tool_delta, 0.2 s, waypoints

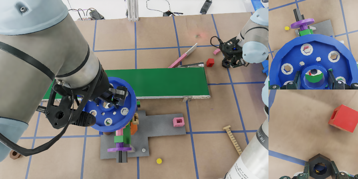R 448 792 492, 0 100 0, -35 0 94, 38. L -90 427 154, 11 99 0, -97 10 23, 49. Camera 807, -4 91 41, 100 5 0

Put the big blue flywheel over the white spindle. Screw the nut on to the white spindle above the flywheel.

R500500500500500500462 L501499503500500500460
